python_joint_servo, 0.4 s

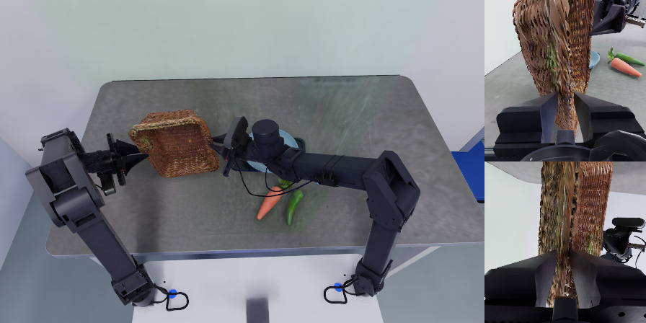R joints 43 107 67 21 -19 -21, 356 109 214, 42 87 -24, -90 38 -20, 14. L joints 31 108 80 -89 74 -53, 345 308 193, 38 -88 -27, -92 -36 -13, 17. Camera -163 44 877, 56 -2 -83, -4 -100 0
right.servo_j([0.746, 1.859, 1.176, 0.373, -0.326, -0.360])
right.gripper.move(0.014)
left.servo_j([0.533, 1.889, 1.398, -1.549, 1.299, -0.916])
left.gripper.move(0.017)

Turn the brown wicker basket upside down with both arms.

right.servo_j([0.722, 1.990, 1.011, 0.712, -0.418, -1.054])
right.gripper.move(0.010)
left.servo_j([0.555, 1.986, 1.263, -1.462, 1.380, -0.023])
left.gripper.move(0.012)
